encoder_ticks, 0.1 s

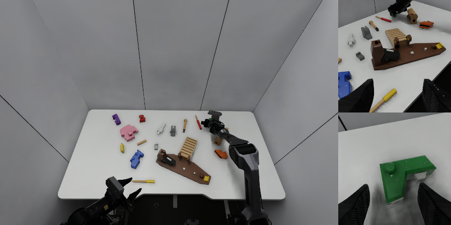R joints 13 138 -96 -61 21 76, 588 -247 31, 69 -15 -71, -21 -98 0, 51. L joints -35 9 -15 -9 37 12, 124 186 214, 65 -62 -44, -69 -72 0, 52. Camera -101 59 970, 63 -2 -77, 0 -100 2
2192,3615,955,1354,2286,2910,51,1650,2151,1873,1941,2465,2183,52

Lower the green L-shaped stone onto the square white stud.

2188,3632,935,1363,2283,2894,51,1650,2151,1873,1941,2465,2183,52
